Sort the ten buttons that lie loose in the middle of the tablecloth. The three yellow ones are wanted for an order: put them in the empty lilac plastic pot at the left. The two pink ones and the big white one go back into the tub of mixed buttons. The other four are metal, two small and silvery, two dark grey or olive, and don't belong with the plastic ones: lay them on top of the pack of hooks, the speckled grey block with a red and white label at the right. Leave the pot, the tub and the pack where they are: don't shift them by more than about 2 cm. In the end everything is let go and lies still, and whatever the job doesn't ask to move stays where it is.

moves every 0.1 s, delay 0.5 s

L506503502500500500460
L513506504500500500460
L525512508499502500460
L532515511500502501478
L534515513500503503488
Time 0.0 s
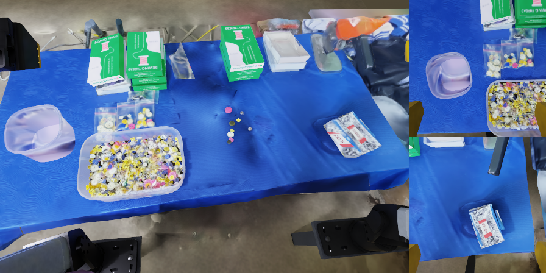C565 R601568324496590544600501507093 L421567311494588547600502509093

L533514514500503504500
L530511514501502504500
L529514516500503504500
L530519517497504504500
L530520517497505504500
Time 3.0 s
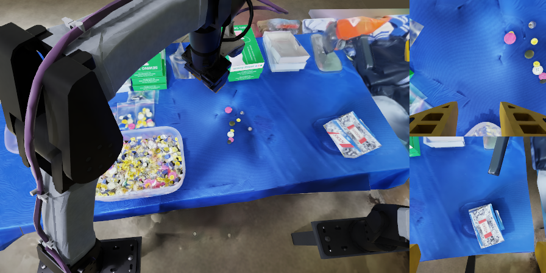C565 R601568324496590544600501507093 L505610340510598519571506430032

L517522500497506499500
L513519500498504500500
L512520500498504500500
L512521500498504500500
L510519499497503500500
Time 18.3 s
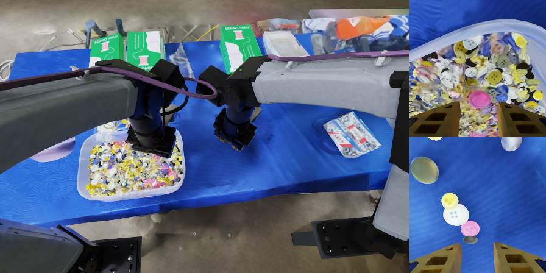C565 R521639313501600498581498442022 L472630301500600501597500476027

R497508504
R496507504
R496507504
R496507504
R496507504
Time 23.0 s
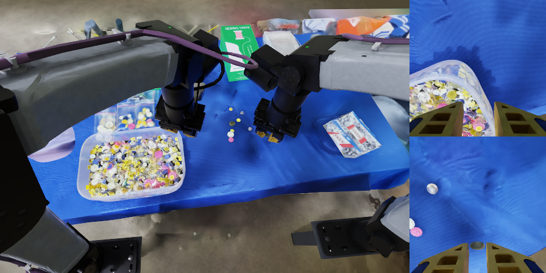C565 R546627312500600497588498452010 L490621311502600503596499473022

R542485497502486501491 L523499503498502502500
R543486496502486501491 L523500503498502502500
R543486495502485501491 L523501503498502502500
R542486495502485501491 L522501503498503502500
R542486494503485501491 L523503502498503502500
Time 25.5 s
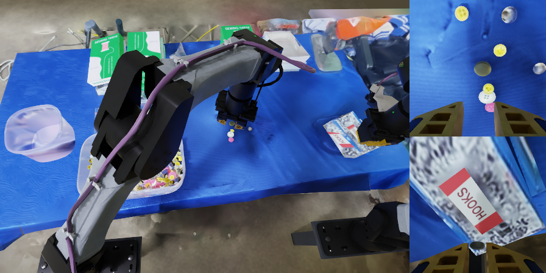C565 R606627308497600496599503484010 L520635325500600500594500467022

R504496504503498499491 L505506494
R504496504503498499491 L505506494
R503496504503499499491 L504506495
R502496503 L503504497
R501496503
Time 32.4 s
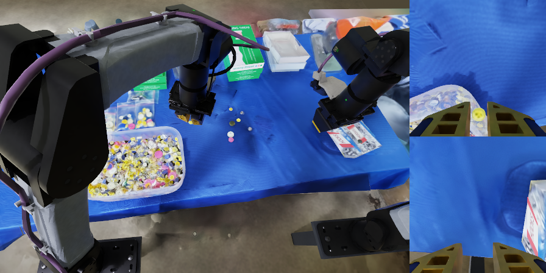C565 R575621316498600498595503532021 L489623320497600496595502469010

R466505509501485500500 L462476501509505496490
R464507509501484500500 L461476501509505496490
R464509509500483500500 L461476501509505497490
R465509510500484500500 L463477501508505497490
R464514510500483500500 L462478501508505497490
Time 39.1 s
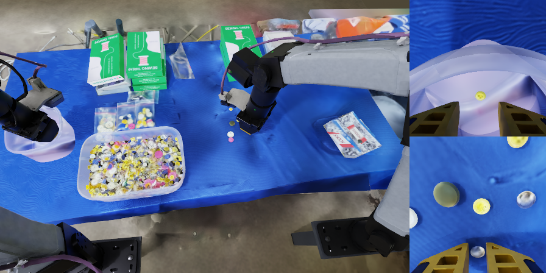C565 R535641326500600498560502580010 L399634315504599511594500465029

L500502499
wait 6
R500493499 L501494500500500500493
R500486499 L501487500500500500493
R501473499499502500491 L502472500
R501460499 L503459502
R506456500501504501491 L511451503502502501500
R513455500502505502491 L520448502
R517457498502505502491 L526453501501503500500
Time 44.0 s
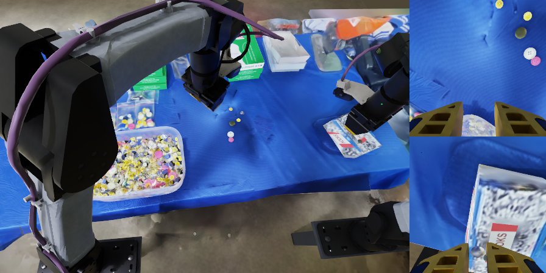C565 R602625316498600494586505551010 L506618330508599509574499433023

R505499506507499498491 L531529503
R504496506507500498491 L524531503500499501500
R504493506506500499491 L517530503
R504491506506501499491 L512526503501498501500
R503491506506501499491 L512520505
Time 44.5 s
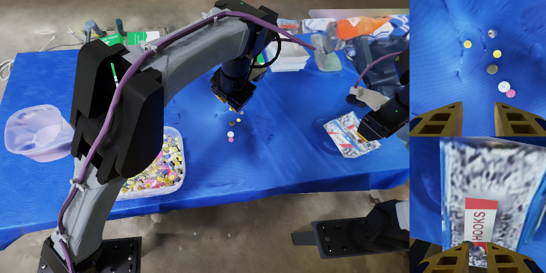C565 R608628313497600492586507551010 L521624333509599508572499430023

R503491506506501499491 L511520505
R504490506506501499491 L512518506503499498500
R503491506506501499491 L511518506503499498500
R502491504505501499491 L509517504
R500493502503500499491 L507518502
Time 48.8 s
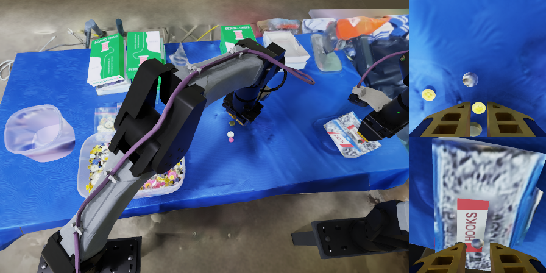C565 R609627314499600498586502551016 L528642333507599508572500431009

L498500498
L498500498
L498500498
L498500498
L498500498
R500501500500500500506 L497493498
R500501500500500500506 L497485498
R499494500 L497471498
R497487501 L496456498500500500491
R488484503 L486447497501499499491
R479485505500499500500 L473446492500498500491
R474488504 L464446489499497501491
R468491505499499500500 L457441491500497500491
R464494507499500500500 L451443494501496499491
R462496508499500500500 L448450493500496499491
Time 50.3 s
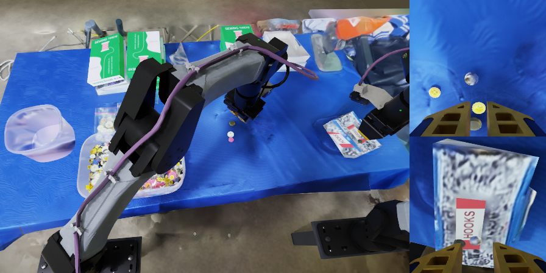C565 R609625315499600499586502552021 L529637335509599510572500431009

R462500509498500500500 L448458493500497499491
R462503509498500500500 L451462493501498499491
R463503509498500500500 L454465493
R462503510499500500500 L455465494503499497491
R461503511499499500500 L455466496504499496491
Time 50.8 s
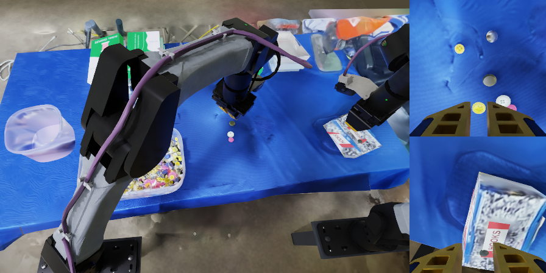C565 R595621319499600500581501559021 L516629331506600507576500435009

R462504511499499500500 L456467496504499496491
R461505511499498500500 L456468496504499496491
R461505511499498500500 L457470495504499496491
R462505510498498500500 L458471494504499496491
R462505510498498499500 L457471494504499496491
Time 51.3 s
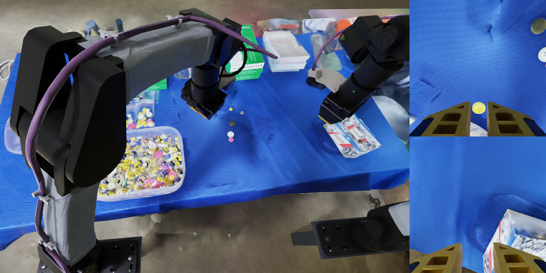C565 R579621324499600499577502564021 L497626327503600504580500440009

R462506509498498499500 L457471494504499496491
R462506508498498499500 L458472493504499496491
R463508508498498499500 L458473492504499497491
R463510509498499499500 L458474491504499497491
R464511508498499499500 L459475491504499497491
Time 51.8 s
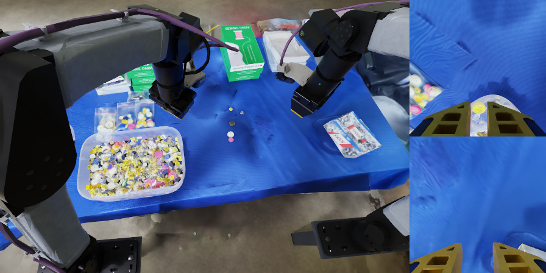C565 R563621330499600499571501570021 L479623326502600504584501445009

R464515507498499499500 L458475491504499497491
R465519507498499499500 L458476490504500496491
R466521507498499499500 L460476490504500496491
R474526505 L460476489503501496491
R481529503 L461476489504501496491
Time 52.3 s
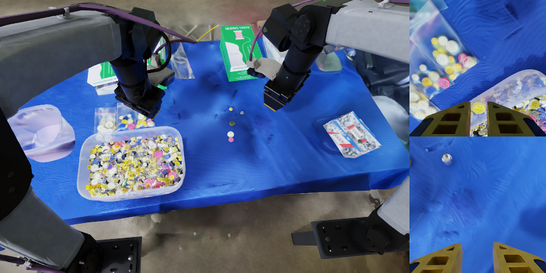C565 R546623335499600499566501575021 L461621324502600505587501451009

R486530502498501499500 L463477488503501496491
R488526505 L462478485503501497491
R490522506 L463478485503501497491
R492518505502502501500 L464478484502501497491
R493516504502502501500 L464477484502502496491
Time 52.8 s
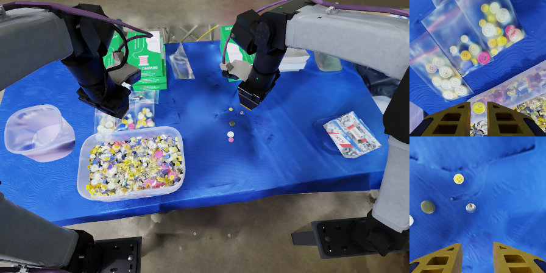C565 R534630338500600497563502578021 L443619323501600507590502457009

R495516501 L464477483502502496491
R497517499 L466477484502502496491
R498517498 L466480485502502496491
R499518497 L466484487502503496491
R499519496 L468488488502503496491
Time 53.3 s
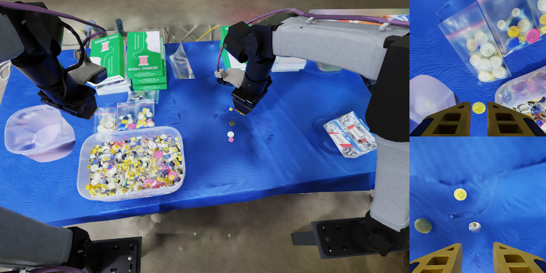C565 R532635339500600497563502578021 L425619321500600508593503463009

R500519496 L472501490501503496491
R500519496 L478511493501504496491
R500518496 L481515496503504497491
R500517496 L489510497503503497491
R500517496 L495509498503503497491
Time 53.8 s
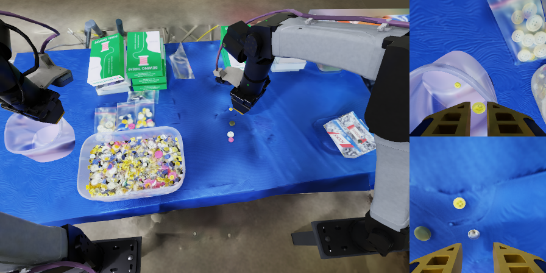C565 R531636340499600499563501578021 L408618317500600509594503467009

R500517496 L499508501504503497491
R500517496 L500509500503503497491
R500515496 L500508499503502497491
R499509498 L499504500503502497491
R499502500 L500500499503502497491
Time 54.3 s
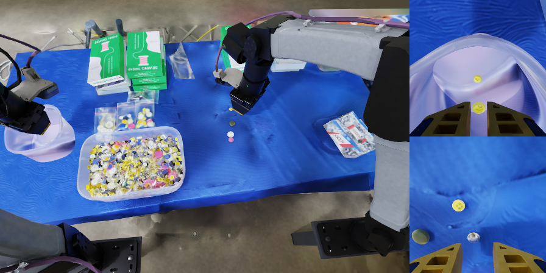C565 R531637340499600499563501578021 L400626315501600507594502467009

R499501500 L501499499503502497491
R500502500 L502500498502502496491
R500502500 L502501498502501496491
R500503500 L502501498502501496491
R500503500 L503499498502501496491
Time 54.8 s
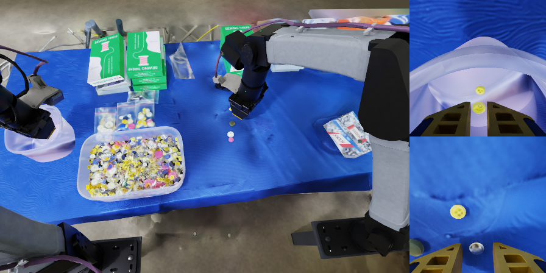C565 R532641339501600497564502577021 L399632315500600508594502466009

R500503500 L503496498502501496491
R500503500 L502493498502501496491
R500503500 L503492498502501496491
R500503500 L503492497502501496491
R500503500 L503492497502501496491
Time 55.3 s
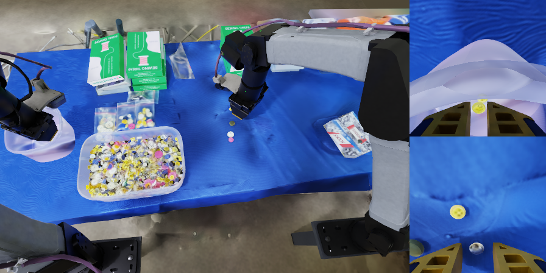C565 R532641339501600497564502577021 L399636315500600508594502466009

R500503499 L503493497501501497491
R500503500 L503493497
R500503500 L504493497
R500503500 L503493497
R500503500 L501493498
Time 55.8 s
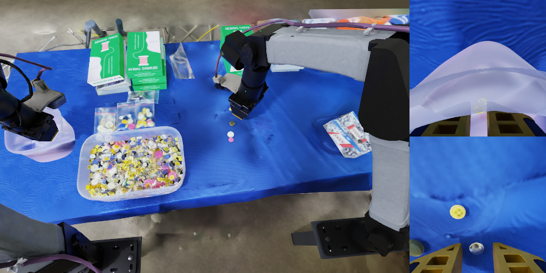C565 R532641339501600497564502577021 L399636315502600509594502466009

R500503499 L500493499
R500503500 L499494501
R500503500 L498496502
R500503500 L498498502
R500503500 L498499502
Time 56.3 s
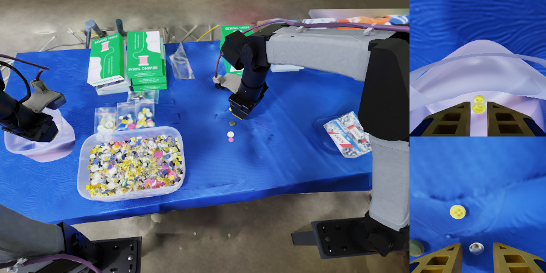C565 R532641339501600497564502577021 L400636314504600509594499465009

R500503500 L498499502
R500503500 L498499502
R500503500 L498499502
R500503500 L498499502
R500503500 L499500502
R500503499 L499500501
R500503500
R500503500
R500502500500500500485 L499500500500500500521
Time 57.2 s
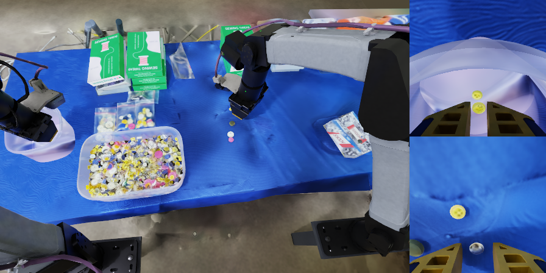C565 R532641339501600497564502577021 L400634314504599509594500465009

R500501500500500500485 L499500500500500500521
R500501499500500500494 L499500500500500500516
hold
hold
hold
hold
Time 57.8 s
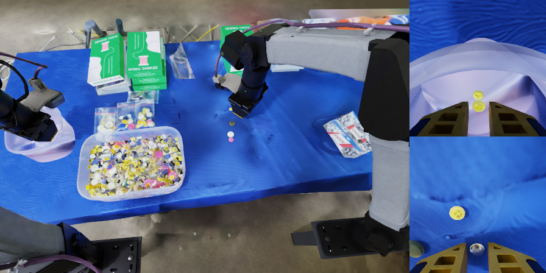C565 R531641339500600498564502577010 L400634314504599510594500465029

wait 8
R501494499 L501494500
R501486499 L500486500
R501474499 L503472500
R501462499500502500491 L506461498
R507457498500503501491 L515456496499499500500
R513456496500504501491 L524457495498498499500
R518457493500504501491 L530463493496497498500
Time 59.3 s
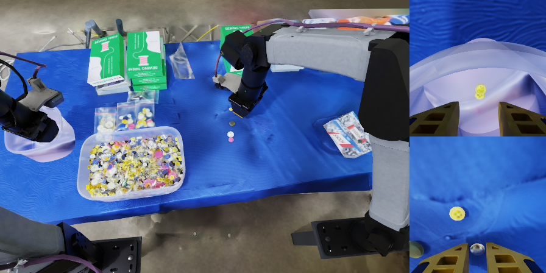C565 R531641339500600498564502577010 L399633315504599510594500465029

R522456492501504501491 L539474494495496498500
R528459492502505502491 L544482493495494498500
R530464491501505501491 L544487493495493499500
R530469491501505501491 L544493494496492500500
R529471492501505501491 L544498494496491500500
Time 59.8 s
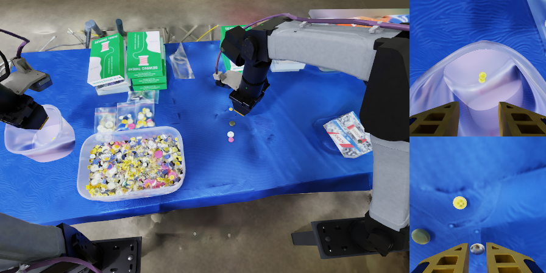C565 R532636338502600496565502576010 L402617317502599513593502464029

R528472491501505501491 L544503494496491500500
R528472493502505502491 L544507492495490500500
R528472493503505502491 L544508492495490501500
R528474493503505502491 L541508493495490501500
R527475495504505503491 L541507494496490502500
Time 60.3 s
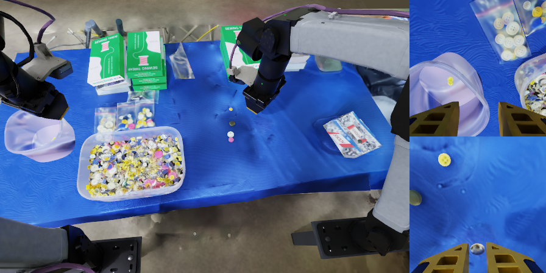C565 R540631335502600496569502573010 L417611318504599512594500466029

R526476496504504503491 L541507494496489502500
R525477497505504503491 L540508494496489502500
R524477497505504503491 L540509494496489502500
R525478496505503503491 L539510496496489502500
R525479497505503503491 L538511498496489503500
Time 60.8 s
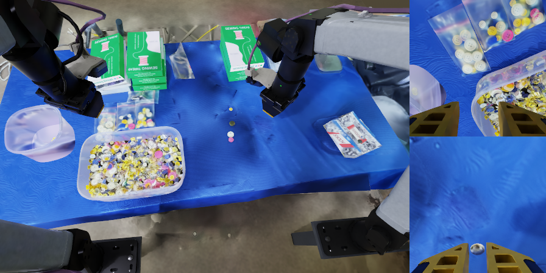C565 R552629331502600493574503567010 L437611318505599509595498470029

R525479497505503503491 L539512500496489503500
R525480497505502502491 L540511503496489503500
R524480496505502502491 L539510503497489503500
R525480496504502502491 L540510502497490503500
R526480496504502502491 L540511501497490504500
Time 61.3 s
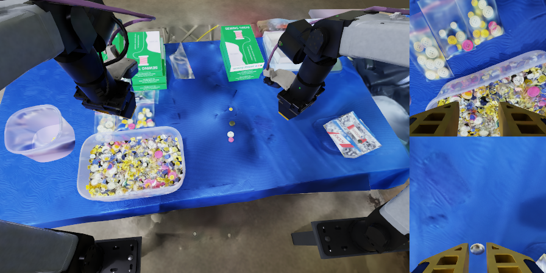C565 R562627328502600493580503560010 L455612317505600507597497476029

R526481496504502502491 L539511501496490504500
R526482494504501502491 L539511501496490504500
R526482493505501502491 L539512500496490504500
R525482494505501502491 L538512499496491504500
R525482494505501502491 L539513498496491505500
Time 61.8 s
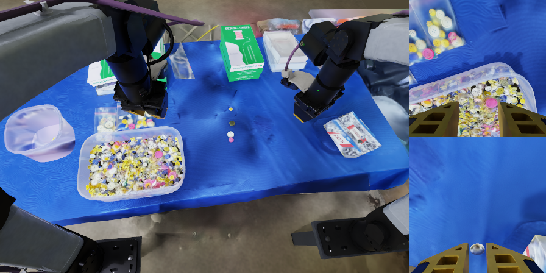C565 R571626326501600494584503554010 L473613318505600506598496482029

R525483495505500501491 L539514498496491505500
R524484494504500501491 L537515497496492505500
R525484494504500501491 L537518497497492505500
R526484494504500501491 L537521497496492506500
R525485493504500501491 L536522497497493506500
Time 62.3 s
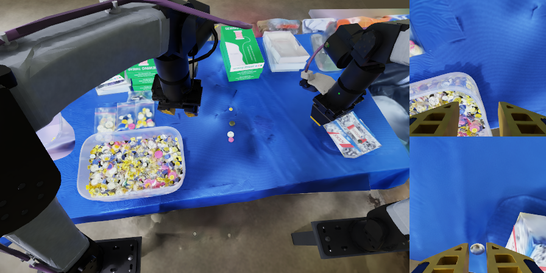C565 R581625323500600494587503548010 L490614320505600504599495488029

R525486493504499501491 L534528497497493506500
R524486493504498501491 L530533495497494506500
R523487493504498501491 L527534497497494506500
R516486496505497500491 L518529497497495505500
R514489496505497500491 L511529497498496505500
